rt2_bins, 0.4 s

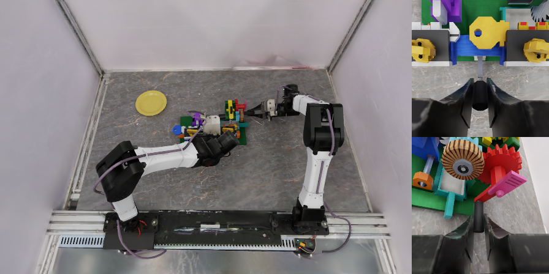R 451 -154 61, 6 97 -22, 87 6 49, 15. L 281 15 88, 76 3 -65, 5 -100 1, 20. Camera -160 0 962, 48 4 -88, 2 -100 -3

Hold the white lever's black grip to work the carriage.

0 128 128 128 128 128 128 255 123 133 118 134 105 129 255
